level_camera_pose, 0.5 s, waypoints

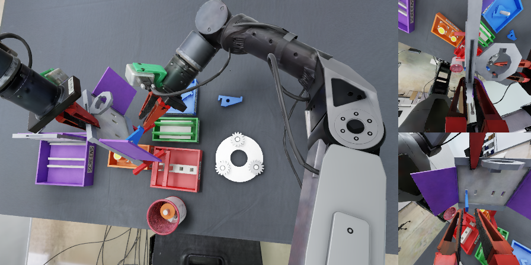R -196 433 95, -70 24 -67, -54 43 72, 20. L -290 377 71, 27 91 -32, 84 -6 55, 12. Camera 676, -19 97 13, 98 19 0
R451608274430524433446543572020 L427594268527591468584494555012

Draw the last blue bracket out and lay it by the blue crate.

R451609271426525437450543575021 L427594268527591468584495554000
